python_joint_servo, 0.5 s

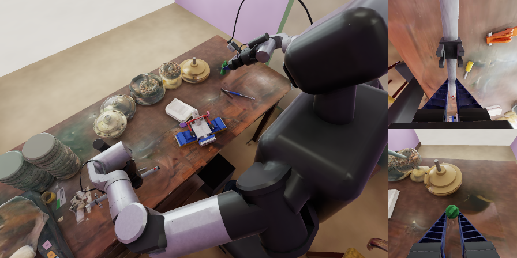R joints -54 -75 70 -74 -85 15 -78, 556 -412 117, 73 11 -67, 11 -99 -5, 27. L joints -47 61 -44 -69 81 72 -1, 415 343 56, 4 -11 -99, 98 -20 6, 18. Camera 49 386 910, 37 -39 -85, -72 -69 0
right.servo_j([-0.935, -1.303, 1.226, -1.289, -1.480, 0.253, -1.354])
right.gripper.move(0.027)
left.servo_j([-0.814, 1.067, -0.773, -1.208, 1.419, 1.265, -0.021])
left.gripper.move(0.018)

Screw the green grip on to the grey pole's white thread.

right.servo_j([-0.950, -1.423, 1.199, -1.537, -1.322, 0.257, -1.168])
right.gripper.move(0.000)
left.servo_j([-0.803, 1.155, -0.814, -1.390, 1.273, 1.227, -0.079])
left.gripper.move(0.000)
